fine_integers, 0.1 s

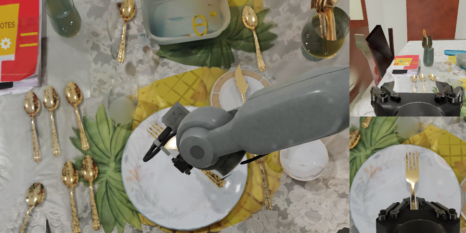R 355 -112 46, 11 6 -99, 54 -84 1, 15. L 300 219 158, 95 -14 -27, -15 -99 -1, 89. Camera 155 -22 1174, 25 -8 -97, -29 -96 0
35469,-11183,4554,-29829,-8772,-1846,1535,30030,21933,15806,24274,-1912,18475,8940

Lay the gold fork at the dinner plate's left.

35053,-4775,5914,-30474,-5991,-2108,0,30030,21932,15806,24274,-1912,18475,8940
